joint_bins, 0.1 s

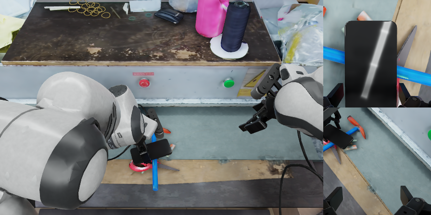R joints 22 -35 -34 -153 7 136 -65, 430 -260 291, 28 36 -89, 78 -62 0, 88. L joints -26 15 6 -140 -30 150 78, 434 72 39, -10 -20 -97, -94 -30 16, 86. Camera -2 7 933, 59 0 -80, 0 -100 0

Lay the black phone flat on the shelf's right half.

128 128 128 128 128 128 128 255 128 128 128 128 128 128 128 128
